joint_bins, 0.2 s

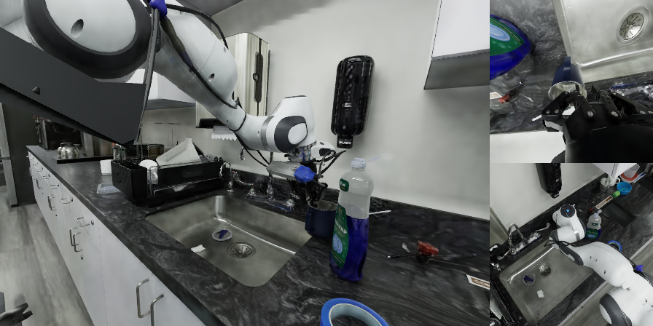R joints -13 57 0 -62 -1 137 3, 833 -194 236, 30 -9 -95, 27 96 0, 37. Camera 204 -410 471, 78 61 -16, 62 -79 3

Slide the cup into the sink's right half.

128 128 128 128 128 129 128 1
